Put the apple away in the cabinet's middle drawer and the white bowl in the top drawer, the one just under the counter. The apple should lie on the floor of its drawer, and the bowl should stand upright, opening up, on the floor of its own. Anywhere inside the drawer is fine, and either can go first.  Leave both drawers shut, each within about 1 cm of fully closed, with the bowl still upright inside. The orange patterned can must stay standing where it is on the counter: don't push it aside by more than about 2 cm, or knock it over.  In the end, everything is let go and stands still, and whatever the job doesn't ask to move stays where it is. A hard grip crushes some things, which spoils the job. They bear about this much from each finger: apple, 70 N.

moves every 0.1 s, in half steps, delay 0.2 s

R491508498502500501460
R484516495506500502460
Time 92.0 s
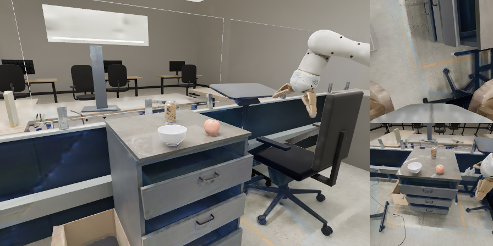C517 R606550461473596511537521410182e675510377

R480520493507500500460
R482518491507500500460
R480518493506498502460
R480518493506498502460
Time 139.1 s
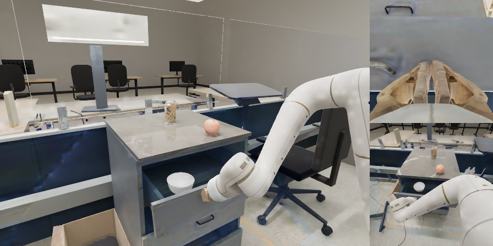C517 R518626424463572559585500553000e615520408

R484498528503502502500
R482498529
R484498528
R484496528
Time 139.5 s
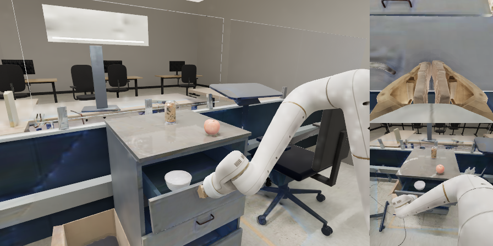C517 R515626429463571559585500553000e614521409

R484496528503500502500
R482496529
R482498529
R482498529
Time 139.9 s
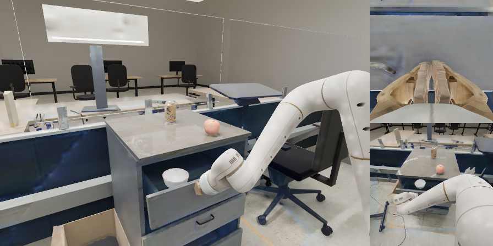C517 R512626434463570560585500553000e612522411

R482498527503500502500
R482498527
R483498525
R485498523
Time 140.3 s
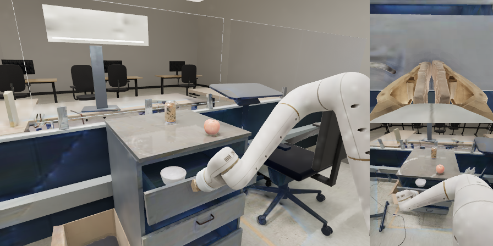C517 R508626439462569561585500553000e611523412

R486498522
R487498520502502501500
R488498519
R489498514503500502500
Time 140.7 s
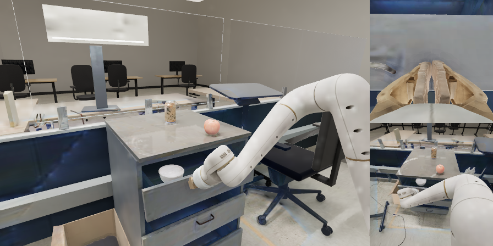C517 R506626443462569561585500553000e610524413

R489498514
R490498513
R490498513
R491498511
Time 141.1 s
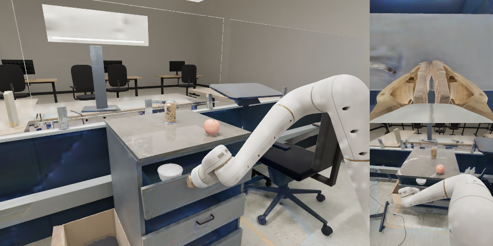C517 R504626446462568562585500553000e608525414

R491498511
R493496510
R493496510
R493498510
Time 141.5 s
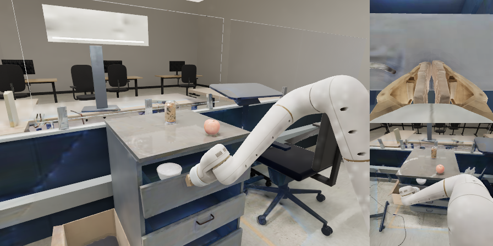C517 R503626448462568562585500553000e608526414

R491498511
R491496511
R491496511502500501500
R491496511
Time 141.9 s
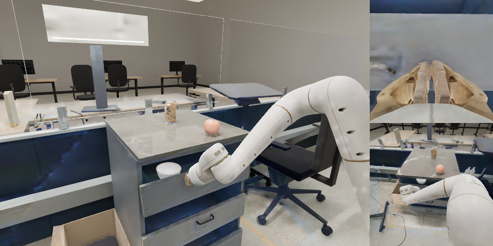C517 R502626449462568562585500553000e607526415

R491496511
R494496508
R496496505
R498496503
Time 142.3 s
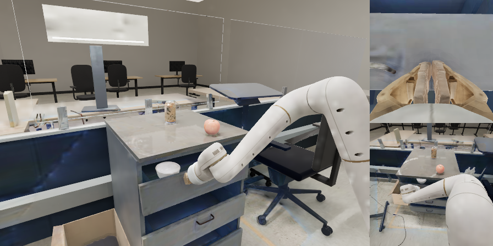C517 R501626451462568563585500553000e607527415

R498496503
R498498503
R499498502
hold
hold
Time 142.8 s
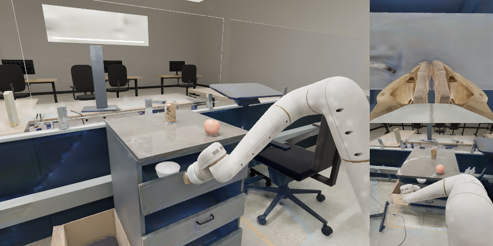C517 R501625451461568563585500553000e607527415

R507502490503498500500
R515506481505494496500
R519510475505492494500
R517506475505492494500
R518506476505492494500
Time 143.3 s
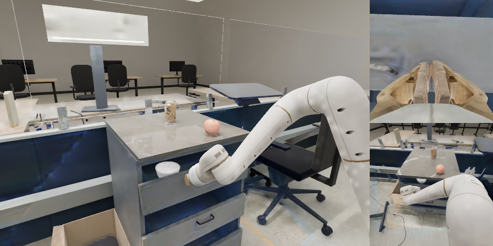C517 R502626450461567563584497555000e607526415

R518508476506492492500
R519510475506492492500
R518510473506490492500
R517510475506490492500
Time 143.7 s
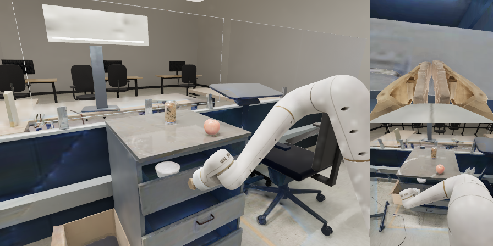C517 R506628446461566564581491558000e608525414

R517512478507490490538
R517516481507488490538
R519518482509488489527
R521520483509488489508
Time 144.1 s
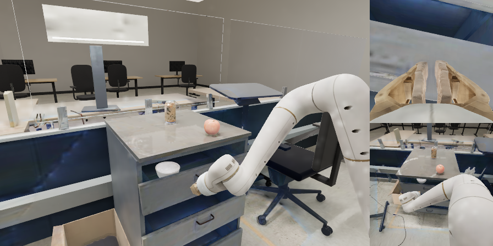C517 R510631442460565565576483563020e608525413

R515514484506490492500
R512518491507490490500
R512522497510488490500
R516530499510486487500
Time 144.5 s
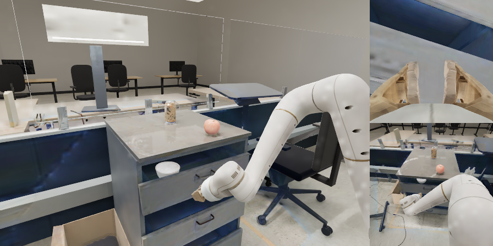C517 R513634440460564565570475567037e608525413

R519532502508488486500
R516530502510488487500
R514532501510488487500
R516532502508488486500
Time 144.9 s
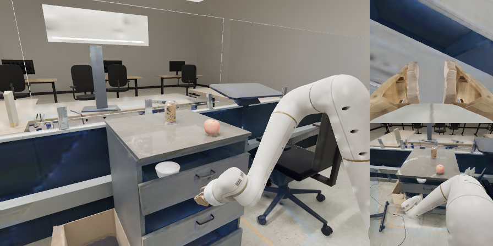C517 R515638441459563566561465571037e606525413

R515532504508488486500
R510522500506492492500
R510522500506492492500
R513526503509490489500
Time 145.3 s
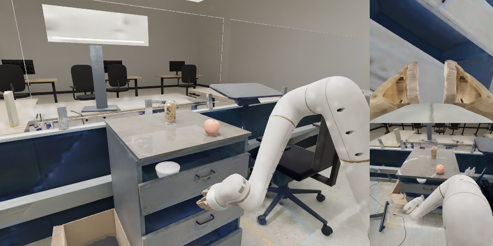C517 R518643442458562567552456573037e603527414

R518532503509488484500
R516532502509488484500
R515530504510488487500
R515532504510488487500
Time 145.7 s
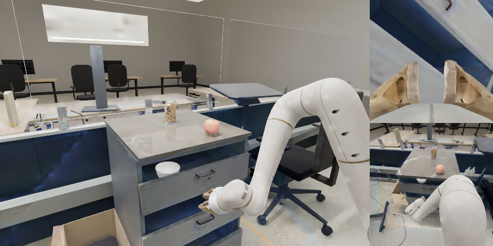C517 R520648443458561568543448574037e601528415

R518532503511488486500
R516532502511488486500
R516532502509488484500
R518532503509488484500
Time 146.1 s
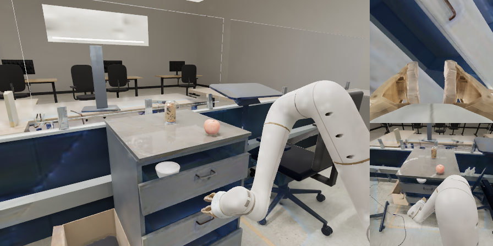C517 R522653444457559568532439572037e597530415

R516532505510490487500
R516532505510490487500
R516532502509488484500
R516532502511488486500
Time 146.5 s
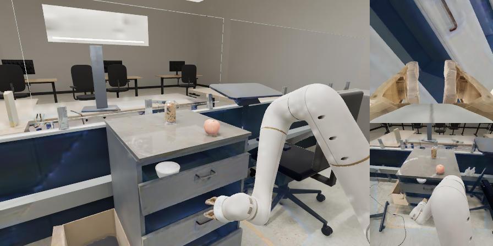C517 R525658445457558569520431570037e592533416

R515532504511488486500
R518534503509488484500
R512520501504494491500
R512520501506494492500
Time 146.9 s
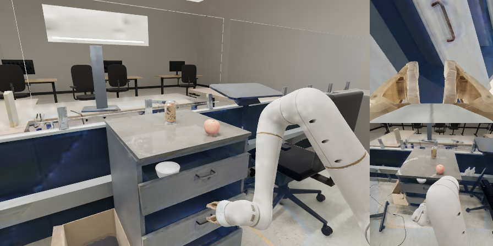C517 R527664446456557570507425566037e587536417

R513524503509490489500
R518532503509490484500
R518530503511490486500
R515530504511488486500
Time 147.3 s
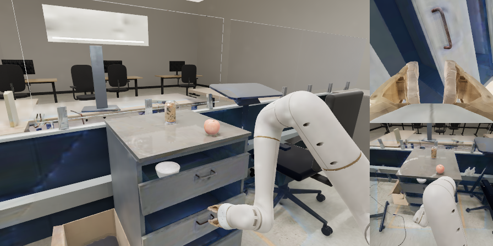C517 R529668447456556570499421562037e583539417

R518532503509488484500
R516532505511490486500
R515532504511490486500
R510532507507492488500
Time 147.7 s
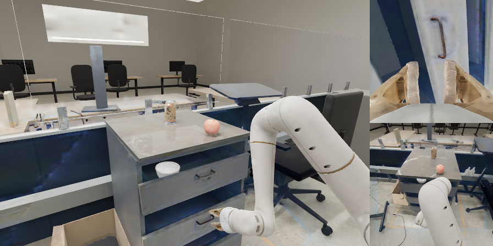C517 R532673449456554571487417555037e578543417

R506528512506494489500
R503528515506494492500
R500530513506494492500
R503524512505496494500
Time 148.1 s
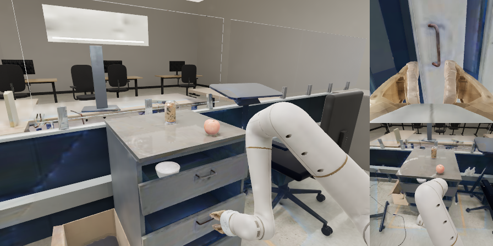C517 R533678451456553572478416549037e573548418

R499518512
R495516516
R495518516500500497500
R498518516
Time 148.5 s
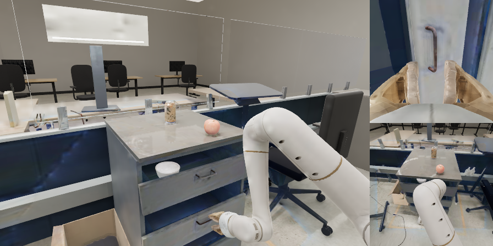C517 R532682454455553572474415546037e569551418

R497516513
R499516512500500497500
R499514512
R500512510
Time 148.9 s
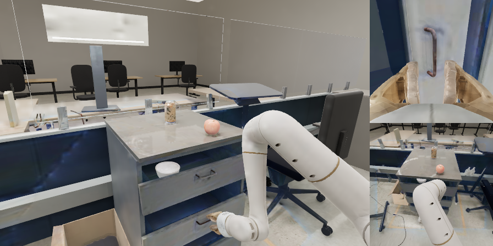C517 R530685457455553572473415546037e568554419

R498510509
R500510507
R500510507
R500510507
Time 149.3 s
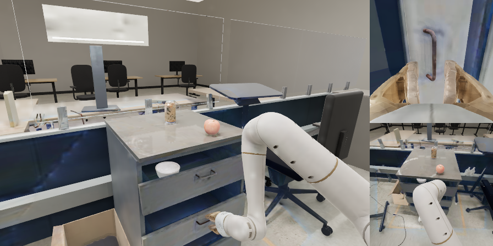C517 R529686459455553572473415546037e568555420

R500508507
R501508506
R501508506
R501510506
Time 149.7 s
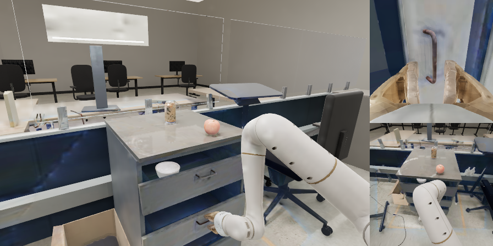C517 R528687460455553572473415546037e567556420

R500510507
R501510508
R502508507
R501508506
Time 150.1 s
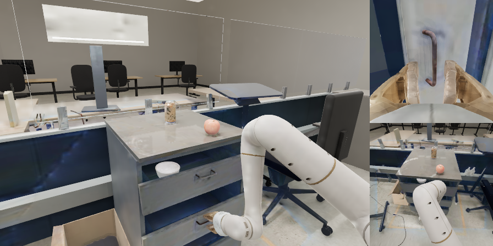C517 R527688462455553572473415546037e567557421

R500508503e491506496
R503506500501500498462
R502504497501500498462
R502502497500500500476
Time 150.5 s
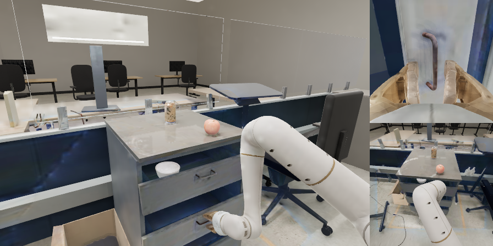C517 R527689463456553572473415545031e566558421

R500494503502500501493
R500494503502500501493
R500496503502500501493
R500496503
R500496503
R500496503
R500496503
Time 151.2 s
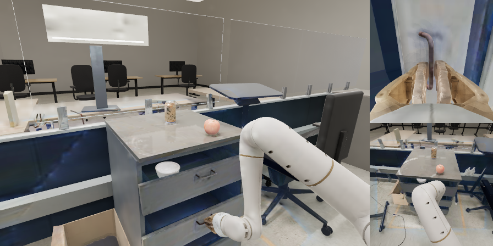C517 R527690462455554572472416545008e565558420

R500496503
R500496503
R500496503
R500496503
R500496503
R500496503
R500496503
R499496502
R499496502
R504498495
R509498489498502499493
R512498481
R514498478
R515498477498500499493
R515498477
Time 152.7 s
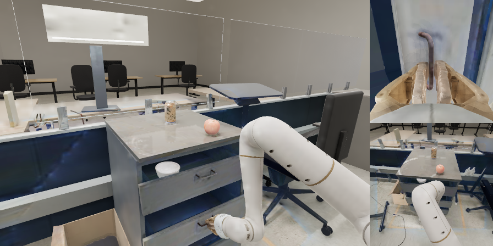C517 R529690459456554572471416546008e565558420

R515498474498500499493
R515498474
R515498474497500498493
R513498480
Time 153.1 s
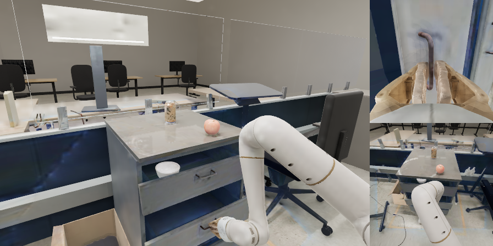C517 R532690454456555571471417547008e565558419

R513498480
R514498478
R515498474498500499493
R515498474
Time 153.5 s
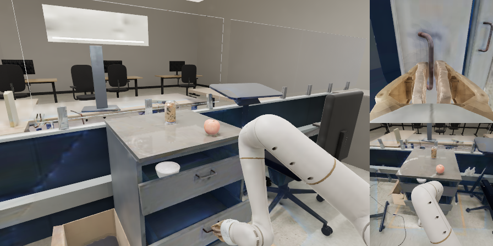C517 R535690450457557570470418548008e565557419

R515498477497500498493
R515498477
R517498475
R515498474498500499493
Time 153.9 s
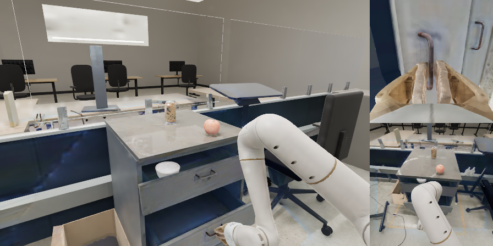C517 R538690445458558569469419550008e564557418

R515498474
R517498475498500499493
R517498475
R517498475498500499493
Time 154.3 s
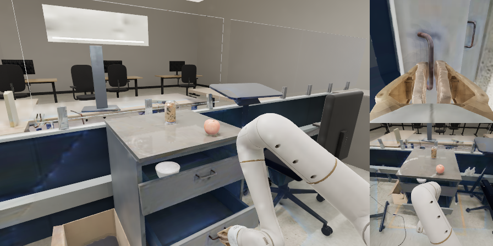C517 R541690440458560569469420551008e564557417

R517498475497498498493
R517498475
R517498475e485500486
R515498477498500499493e482502484
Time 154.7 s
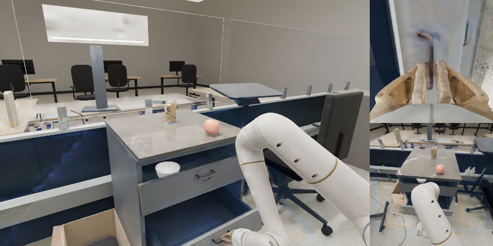C517 R544690435458561567468421552008e563558417

R513500477
R514500478
R513500480
R512500481498500499493
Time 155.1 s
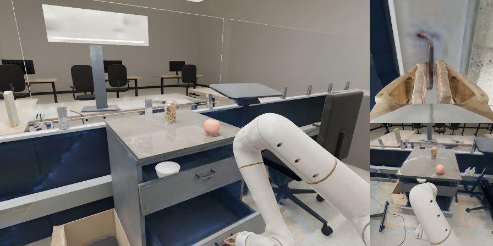C517 R547690430459562567468422553008e562558415

R511500483e487498485
R509500484e483498482
R509500484
R508500486500498497493
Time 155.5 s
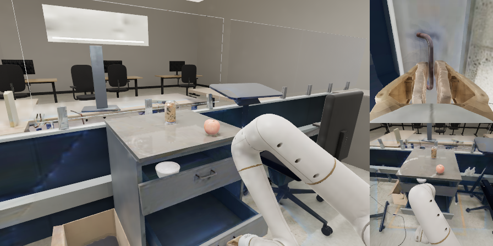C517 R549690427459563566468422554008e560559414

R507500488
R507500488
R507500488e481498478
R506500489e478498476
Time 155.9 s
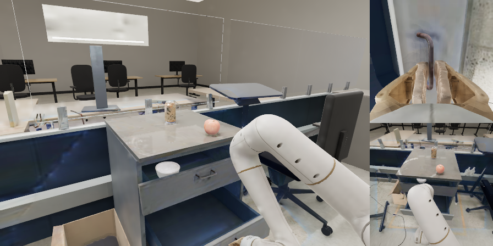C517 R550690424460563566467423554008e559559412

R506500489
R506500489500498497493
R506500489
R506500489e483498479
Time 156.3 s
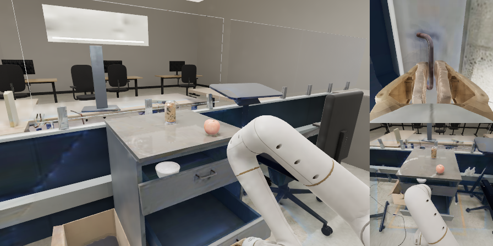C517 R551690423460564566467423555008e556560410

R507500488e478500476
R507500488
R506500489
R503500492
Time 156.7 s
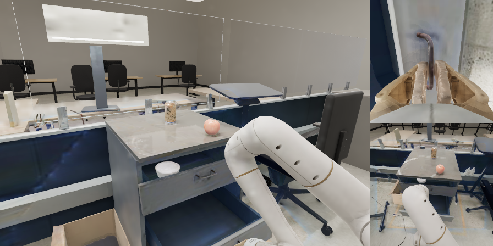C517 R552690421460564565467423555008e554560407

R502500497498498499531e486498482
R502500497498498499531e486498482
R502506494500498497522
R508520486496498495500
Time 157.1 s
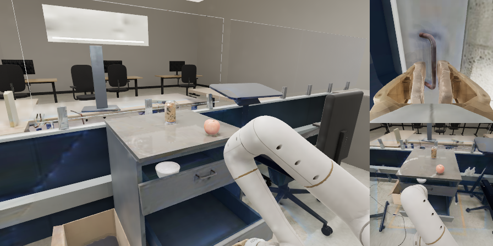C517 R552688421459563566468422554025e553559406

R507516488496498495500
R504510491
R504506495
R502504497
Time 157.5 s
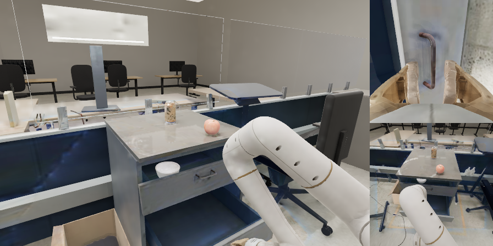C517 R553689421460564566467423554037e552560405

hold
hold
hold
hold
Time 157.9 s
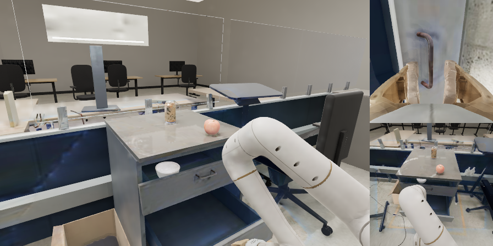C517 R553690420460564565466423555037e552560404

R505490494
R508482486
R505474484
R507474485e506472482
R504476488e503474477
R498474486499498502540
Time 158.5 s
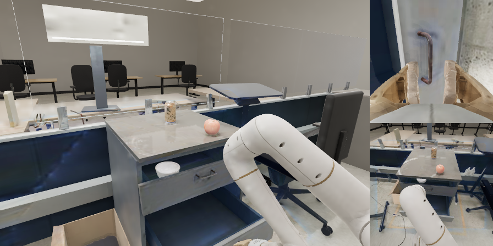C517 R555687418461565566466424555037e554557404

R502470491498502503540
R501468496498502503540
R502468497498502503540e531454489
R502466497496502505535e531452486
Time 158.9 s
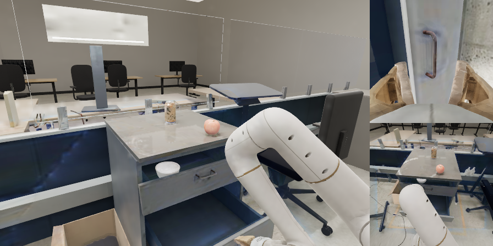C517 R557682415461565565467424556077e557552402

R498466493496500505519
R499466494498502503505
R500478497
R496478505498502506500
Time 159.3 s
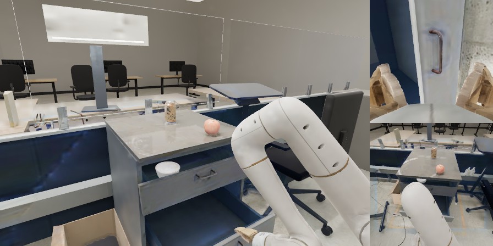C517 R558676414461566564469425558117e563544400

R497474510496504505500e540458493
R496468515496506505500e553448493
R490466513495504506500
R496466515495504506500
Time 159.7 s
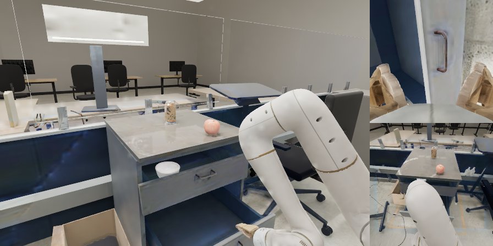C517 R558672415461567564471426561117e571537400

R497464518497506508500
R498466516496506505500
R498466516496506505500
R496474512498506506500
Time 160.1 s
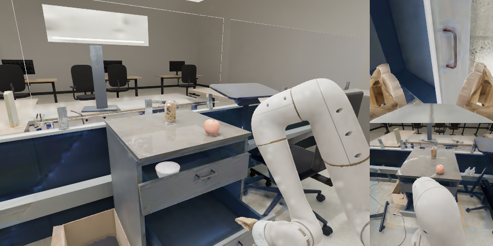C517 R557667417461568562475427564117e582528400

R496476512496506505500
R497476513495504504500
R498466519496506505500
R497466518498506506500
